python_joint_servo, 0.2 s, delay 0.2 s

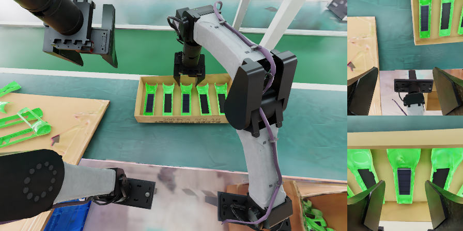R joints 30 138 133 -73 4 25, 419 35 99, 21 5 -98, 8 -100 -3, 62. L joints 12 87 110 -87 5 9, 277 258 312, 44 1 -90, 3 -100 0, 87. Camera 23 28 549, 46 8 -88, 13 -99 -2
right.servo_j([0.521, 2.410, 2.321, -1.273, 0.066, 0.438])
right.gripper.move(0.062)
left.servo_j([0.205, 1.510, 1.917, -1.523, 0.080, 0.160])
left.gripper.move(0.087)

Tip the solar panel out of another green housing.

right.servo_j([0.524, 2.422, 2.332, -1.288, 0.057, 0.447])
